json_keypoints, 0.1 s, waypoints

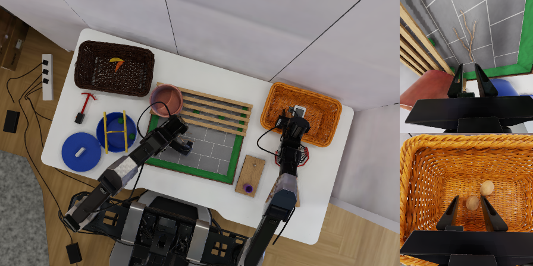R 616 -356 56, 70 -2 -71, -2 -100 0, 49. L 411 81 79, 19 -7 -98, -91 35 -20, 29. Camera 395 -37 1415, 3 1 -100, 27 -96 0
{"right": {"points": [531.6, -353.6, 141.6, 616.6, -321.1, 56.0, 615.1, -390.5, 56.4]}, "left": {"points": [388.1, 89.5, 196.9, 388.4, 89.3, 74.5, 433.2, 72.2, 84.4]}}

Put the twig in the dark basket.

{"right": {"points": [515.9, -354.1, 188.1, 601.7, -326.3, 103.4, 600.3, -386.2, 103.6]}, "left": {"points": [390.9, 89.0, 162.2, 391.3, 88.3, 39.6, 437.1, 70.8, 50.1]}}
